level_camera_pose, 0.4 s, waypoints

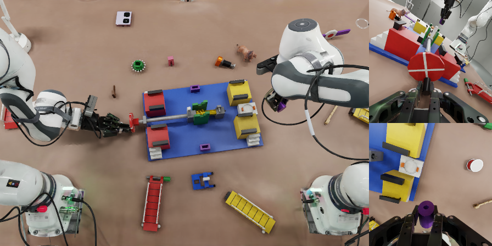R 346 860 392, 13 97 -21, 89 -2 46, 33. L -251 993 350, 93 35 -8, 12 -51 -85, 17. Camera 1027, -1 94 35, 100 1 0
R586715348513597479589498546033 L437748338593535492512449415017

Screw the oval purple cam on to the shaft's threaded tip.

R567718354522597485558499581000 L437748338593535492512449415000
